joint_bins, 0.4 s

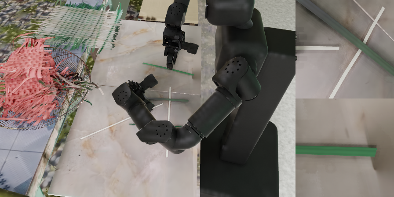R joints 68 -117 -29 -137 25 -3 54, 247 -233 37, 0 0 -100, 19 98 0, 36. L joints -53 40 -80 -95 2 -4 -80, 335 64 17, -41 -30 -86, -58 81 -1, 20. Camera 225 899 1110, 9 -63 -77, -99 -13 0

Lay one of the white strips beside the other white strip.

128 128 128 128 128 128 128 90 127 129 129 127 129 128 127 0
